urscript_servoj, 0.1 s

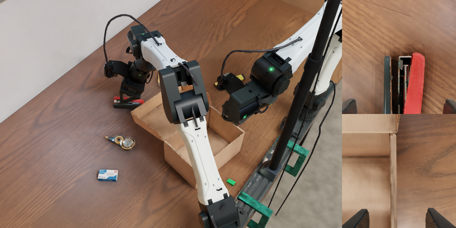R joints 73 85 60 -62 29 82, 155 -34 130, 48 -10 -87, -18 -98 2, 41. L joints -32 142 125 -61 -24 -60, 491 49 62, 38 27 -89, 55 -84 -2, 63. Camera -117 601 956, 38 -50 -78, -80 -61 0
servoj([1.2715, 1.4811, 1.0554, -1.0905, 0.5025, 1.4228]) # right
rq_move(141) # right
servoj([-0.5619, 2.4841, 2.1854, -1.0691, -0.4234, -1.0526]) # left
rq_move(79) # left

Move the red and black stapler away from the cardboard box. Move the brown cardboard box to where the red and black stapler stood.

servoj([1.2802, 1.4870, 1.0768, -1.0938, 0.5023, 1.4323]) # right
rq_move(143) # right
servoj([-0.5642, 2.4928, 2.2036, -1.0648, -0.4484, -1.0562]) # left
rq_move(83) # left
